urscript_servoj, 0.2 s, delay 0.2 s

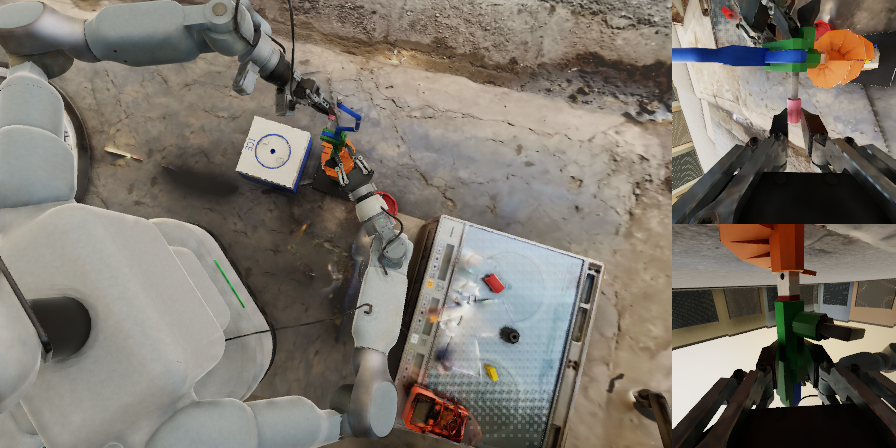R joints -21 60 -42 70 -128 -22 41, 489 119 357, 14 99 1, -99 14 0, 26. L joints 30 -24 10 -103 19 -27 46, 510 183 393, 39 -59 -70, -43 56 -71, 13. Camera 319 -126 1253, 6 9 -99, 83 -56 0
servoj([-0.3716, 1.0403, -0.7363, 1.2233, -2.2321, -0.3908, 0.7194]) # right
rq_move(190) # right
servoj([0.5254, -0.4208, 0.1702, -1.7980, 0.3355, -0.4630, 0.8022]) # left
rq_move(221) # left

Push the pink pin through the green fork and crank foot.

servoj([-0.3715, 1.0406, -0.7356, 1.2221, -2.2317, -0.3907, 0.7185]) # right
rq_move(255) # right
servoj([0.5266, -0.4131, 0.1734, -1.8084, 0.3317, -0.4537, 0.7986]) # left
rq_move(255) # left
